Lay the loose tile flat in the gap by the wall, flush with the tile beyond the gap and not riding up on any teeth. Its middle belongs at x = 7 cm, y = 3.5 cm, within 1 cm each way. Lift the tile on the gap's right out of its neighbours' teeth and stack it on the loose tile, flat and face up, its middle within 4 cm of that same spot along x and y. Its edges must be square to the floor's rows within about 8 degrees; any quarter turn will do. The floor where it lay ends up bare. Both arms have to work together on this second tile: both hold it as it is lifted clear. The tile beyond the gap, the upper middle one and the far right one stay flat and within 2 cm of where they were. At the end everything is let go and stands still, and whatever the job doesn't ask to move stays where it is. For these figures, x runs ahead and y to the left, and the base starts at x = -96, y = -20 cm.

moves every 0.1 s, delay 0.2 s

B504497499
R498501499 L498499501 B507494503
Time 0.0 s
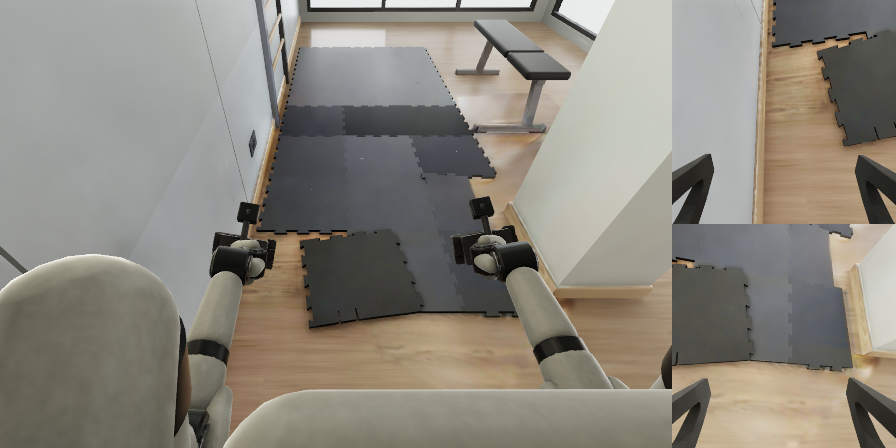C545 R586654387515564575597475501090e575603270 L445657387487566574598521498089e455604270

R498501499 L499499501 B511491504
B514488505
B515487505
B516487505
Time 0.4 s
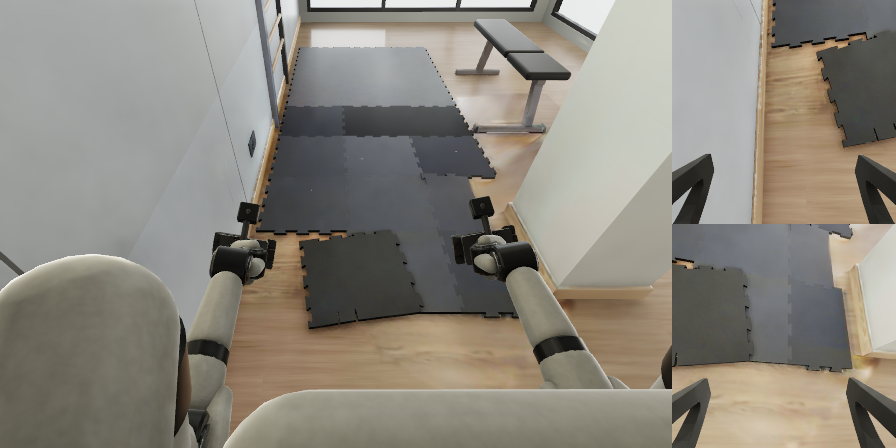C545 R586654388515564575597475501090e574603270 L444657387487566574598521498089e455604270

B516487506
B516487506
B516487505
B516487505
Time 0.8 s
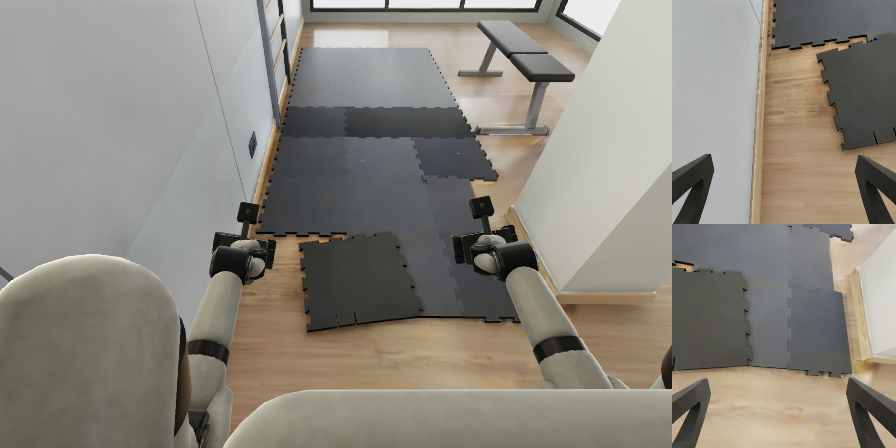C545 R585653388515564575597475501090e574603269 L444657387487566574598521498089e455604270

B515487505
B515488506
B515488506
B515488506
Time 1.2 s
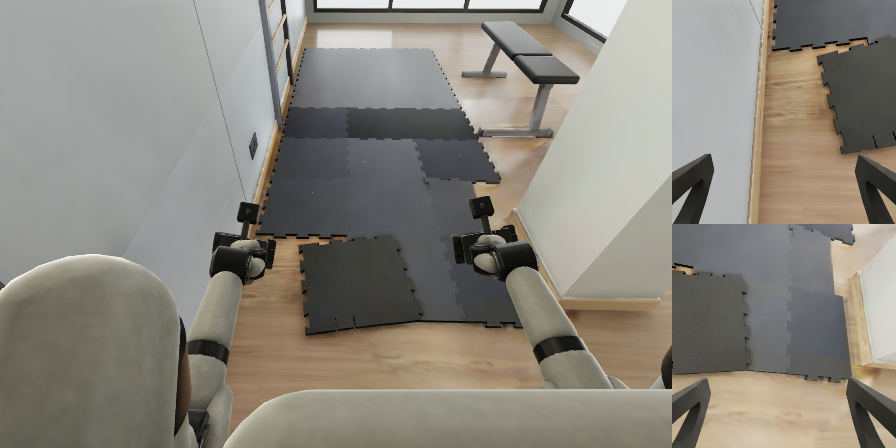C545 R585653388515564575597475501090e574603269 L444657387487566574598521498089e454604270

B516487505
B516487505
B516487505
B516487505
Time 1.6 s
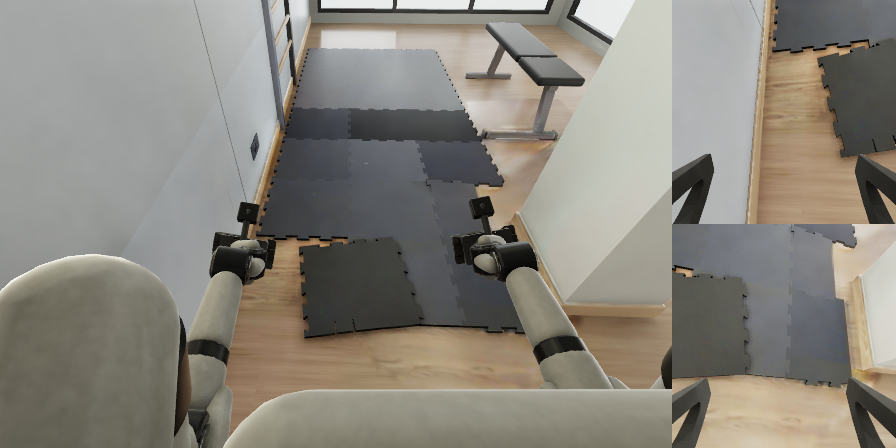C545 R585654388515564575597475501090e574603269 L445657387487566574598521498089e454604270

B515487506
B515487506
B515487505
B516487505
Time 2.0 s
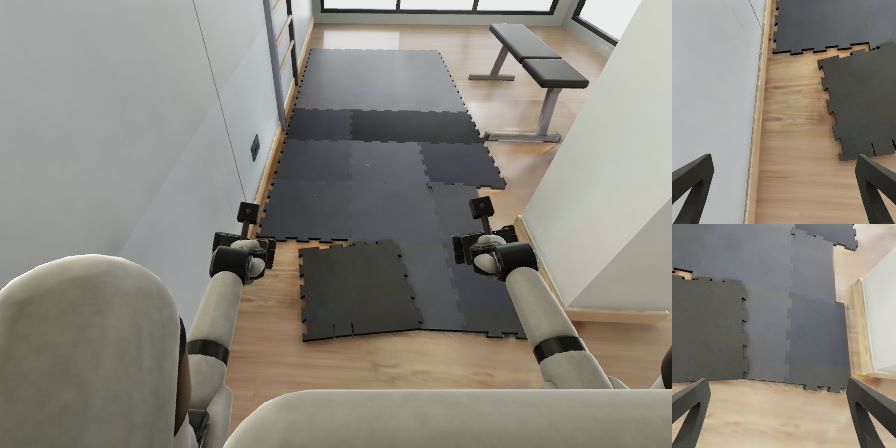C545 R585654388515564575597475501090e574603269 L444657387487566574598521498089e454604270

B516487505
B516487506
B516487506
B515487506
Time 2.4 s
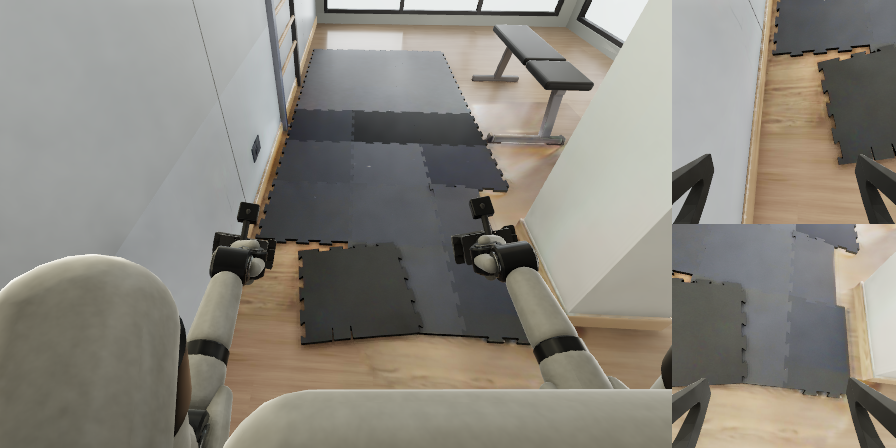C545 R585654388515564575597475501090e574603269 L445657387487566574598521498089e454604270

B515488505
B515488505
B515488505
B516487506
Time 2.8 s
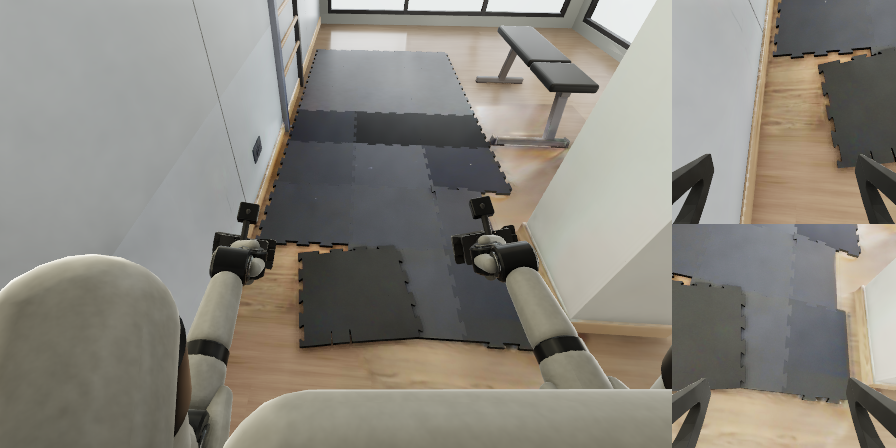C545 R585654388515564575597475501090e574603269 L444657387487566574598521498089e455604270

B516487506
B516487505
B516487505
B515487505
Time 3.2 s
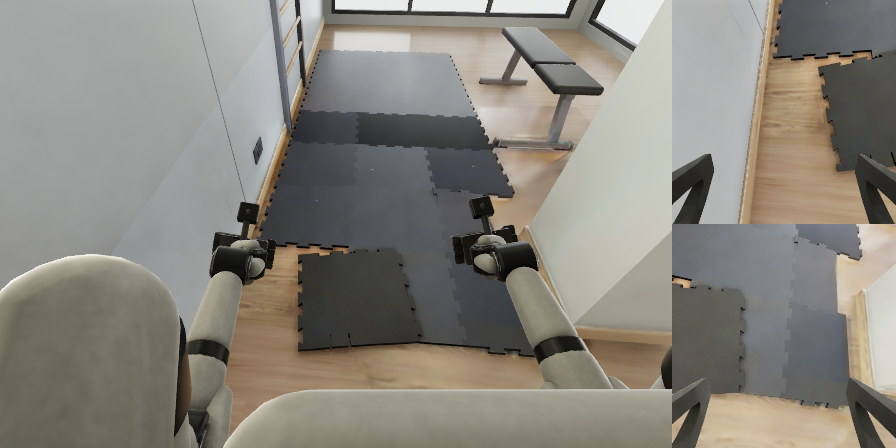C545 R585654388515564575597475501090e574603269 L445657387487566574598521498089e454604270

B515487506
B515487506
B515487506
B516487506
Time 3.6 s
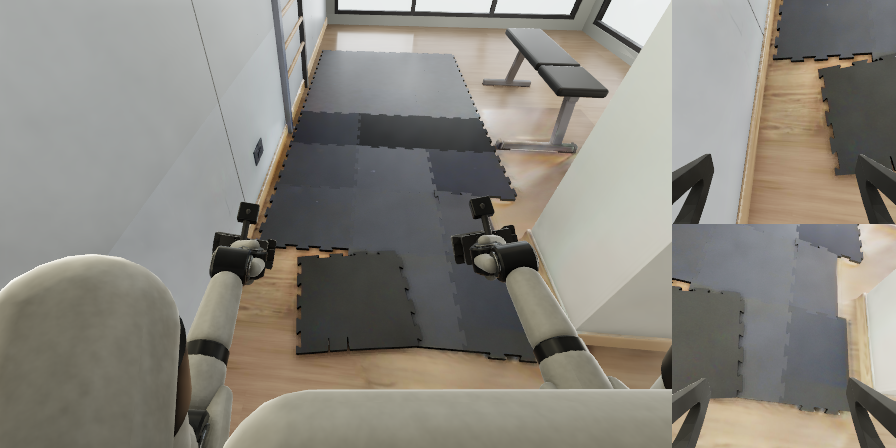C545 R585654388515564575597475501090e574603269 L445657387487566574598521498089e454604270

B516487505
B516487505
B515487505
B515487505
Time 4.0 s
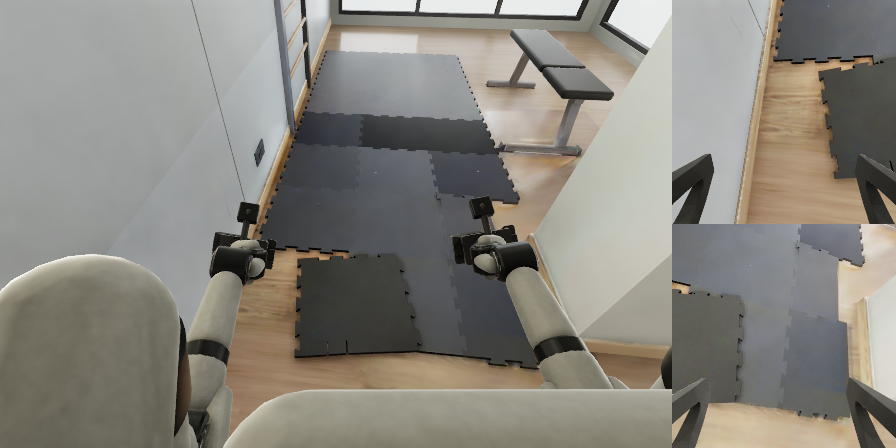C545 R585654388515564575597475501090e574603269 L444657387487566574598521498089e454604270

B515487505
B515487506
B516487506
B516487505
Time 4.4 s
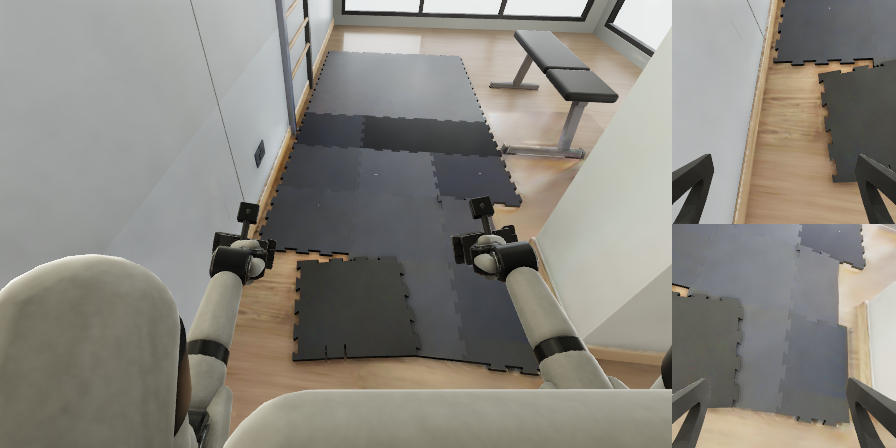C545 R585654388515564575597475501090e574603269 L444657387487566574598521498089e454604270

B516488505
B515488506
B515487506
B515487506
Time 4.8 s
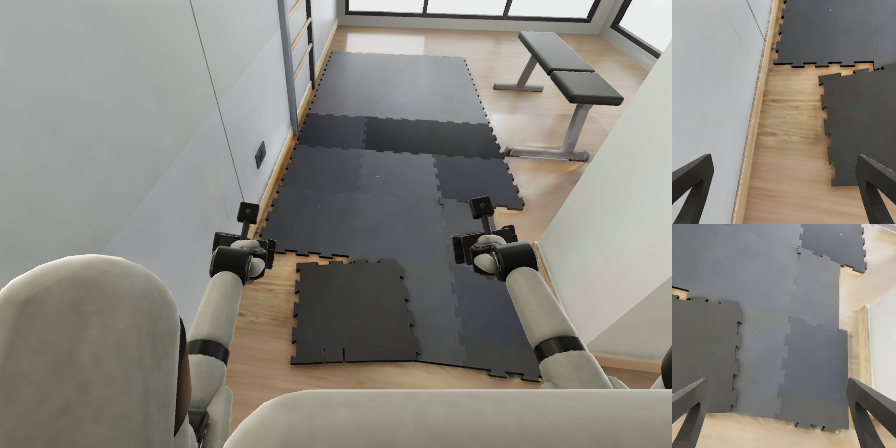C545 R585654388515564575597475501090e574603269 L445657387487566574598521498089e455604270

B515487505
B516487505
B516487505
B516487505
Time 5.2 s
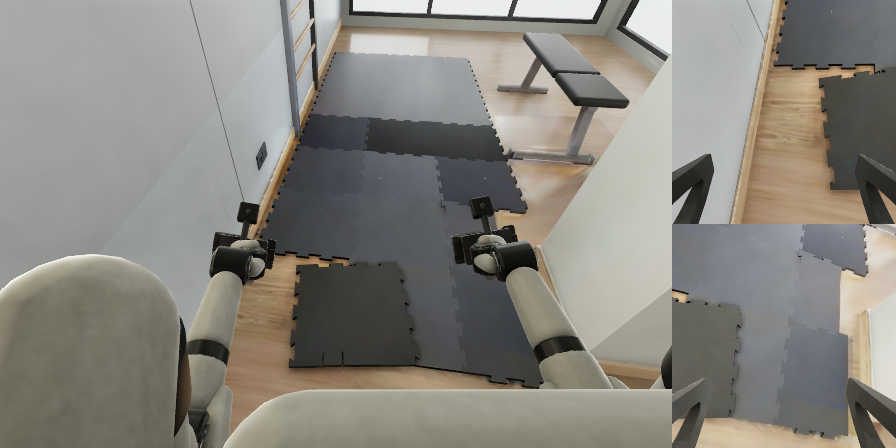C545 R585654388515564575597475501090e574603269 L445657387487566574598521498089e454604270

B512490504
B508493502
B504496501
hold
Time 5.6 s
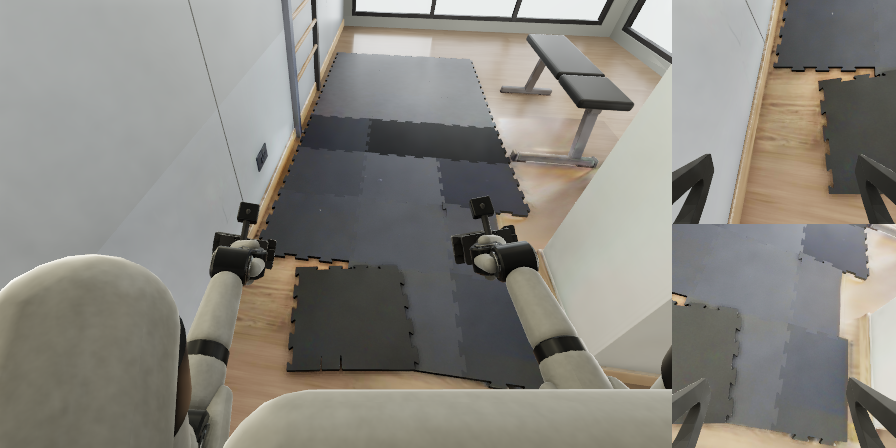C545 R585654388515564575597475501090e574603269 L445657387487566574598521498089e454604269

hold
R500507500e500507500 L500507500e500507500
R500514500e500514500 L500514500e500514500
R500520500e500520501 L499520500e500520500
R500523500e500522500 L500522500e500522500
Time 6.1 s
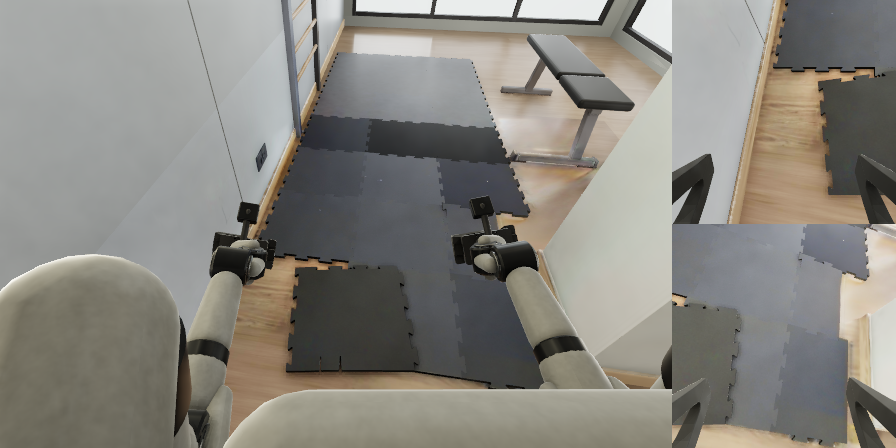C545 R585653388515564575597475501090e574604269 L444657387487566574598521498089e454604270

R500523500e500522500 L500522500e500522500
R500523500e500522500 L500523500e500522500
R500522500e500522500 L500522500e500522500
R500522500e500523500 L500523500e500523500
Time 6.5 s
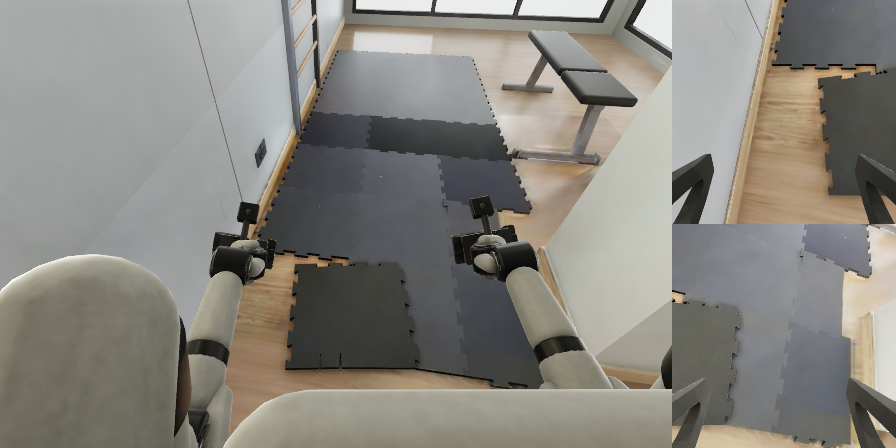C545 R585653388515564575597475501090e574603269 L444657387487566574598521498089e454604270

R500523500e500523501 L500523500e500523500
R500524500e500523500 L500523500e500523500
R500523500e500522501 L500523500e500522500
R500522500e500522500 L500522500e500522500
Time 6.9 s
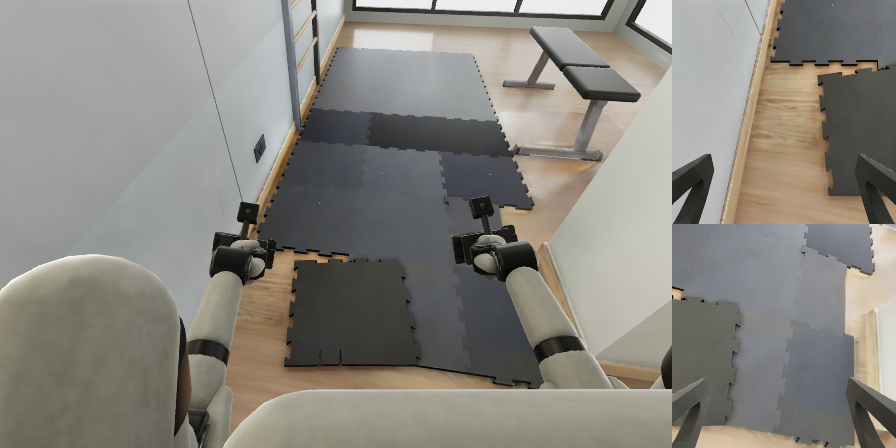C545 R585653388515564575597475501090e574603269 L444657387487566574598521498089e454604270

R500522500e500522500 L500523500e500522500
R500523500e500522501 L500523500e500523500
R500523501e500523501 L500523500e500523500
R500523500e500523500 L500523499e500523500
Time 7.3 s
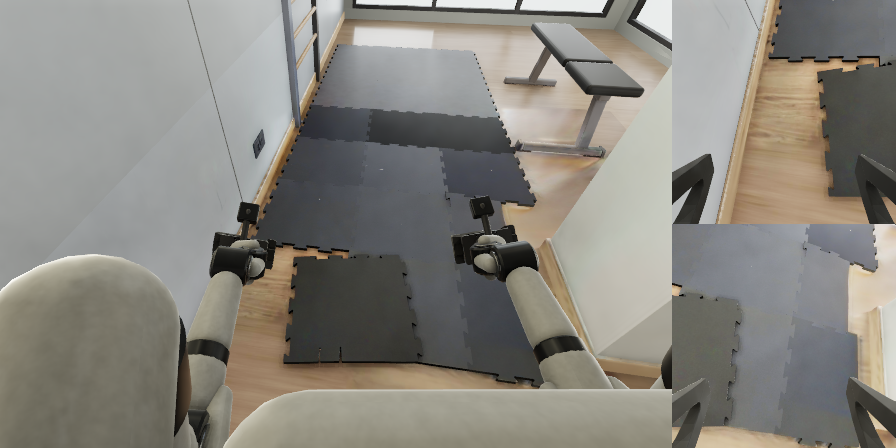C545 R585653388515564575597475501090e574603269 L444657387487566574598521498089e454604270

R500523500e500523500 L500523500e500523500
R500523500e500522500 L500523500e500522500
R500522500e500522500 L500522500e500522500
R500522500e500522500 L500522500e500522500
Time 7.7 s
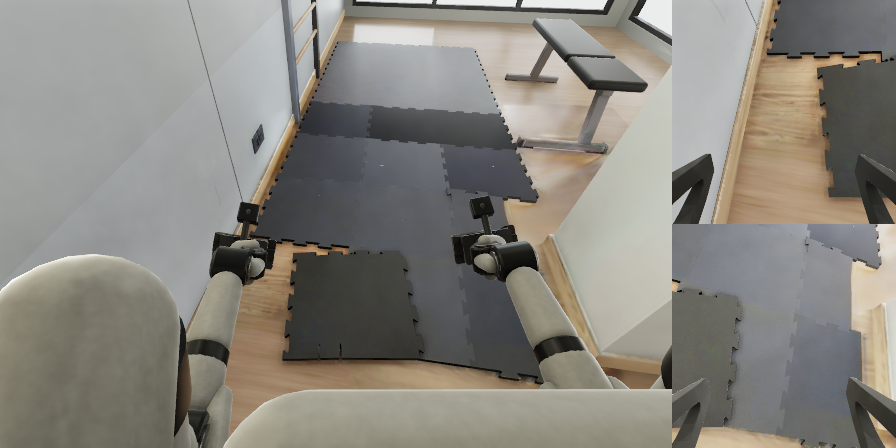C545 R585653388515564575597475501090e574603269 L444657387487566574598521498089e454604270

R500523500e500522500 L500522500e500523500
R500523500e500523500 L500522500e500523500
R500523500e500523500 L500523500e500523500
R500523500e500522500 L501522500e500522500
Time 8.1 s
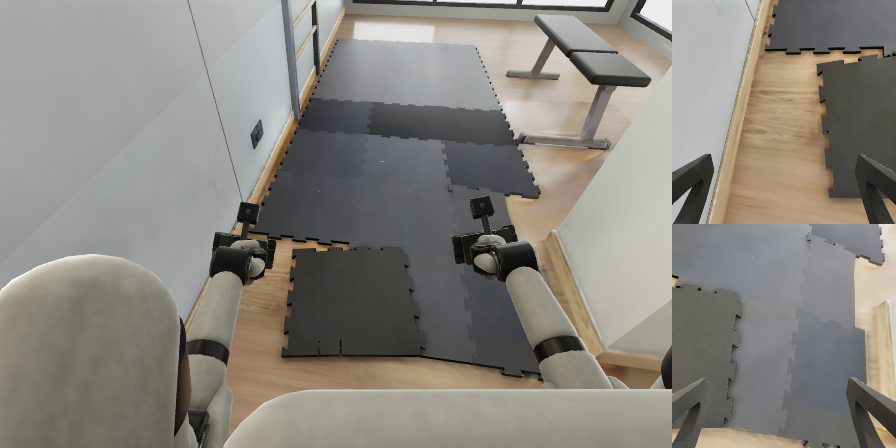C545 R585653388515564575597475501090e574603269 L444657387487566574598521498089e454604270

R500522500e500522501 L500522500e500522500
R500522500e500522500 L500522500e500522500
R500523501e500523501 L500522500e500523500
R500523500e500523501 L500523500e500523500
